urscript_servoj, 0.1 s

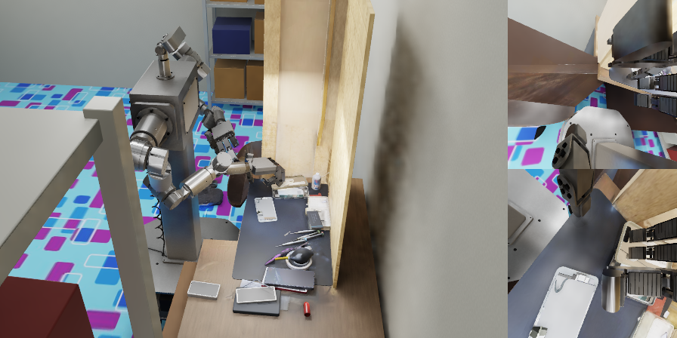R joints -104 124 -149 72 97 29 53, 359 113 33, -10 14 -98, -99 -5 10, 82, tips -59 -47 147, -83 -141 146, -59 -159 143, -6 -90 64. L joints -41 -46 -95 116 -141 -61 -34, 185 243 70, 22 -5 -97, 63 -76 18, 104, tips -60 58 143, -83 173 130, -63 202 126, -11 105 33. Camera 494 -1623 1291, -8 82 -56, 99 10 0
servoj([-1.8071, 2.1688, -2.5924, 1.2592, 1.6866, 0.5105, 0.9174]) # right
rq_move(87) # right
set_thumb([-0.059, -0.047, 0.147]) # right
set_index([-0.083, -0.141, 0.146]) # right
set_middle([-0.059, -0.159, 0.143]) # right
set_ring([-0.006, -0.090, 0.064]) # right
servoj([-0.7127, -0.7949, -1.6562, 2.0219, -2.4599, -1.0595, -0.5916]) # left
rq_move(48) # left
set_thumb([-0.060, 0.058, 0.143]) # left
set_index([-0.083, 0.173, 0.130]) # left
set_middle([-0.063, 0.202, 0.126]) # left
set_ring([-0.011, 0.105, 0.033]) # left

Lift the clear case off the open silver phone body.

servoj([-1.8175, 2.1548, -2.6063, 1.2863, 1.7131, 0.5211, 0.8937]) # right
rq_move(84) # right
set_index([-0.083, -0.140, 0.146]) # right
set_middle([-0.060, -0.162, 0.144]) # right
rq_move(43) # left
set_ring([-0.011, 0.105, 0.032]) # left
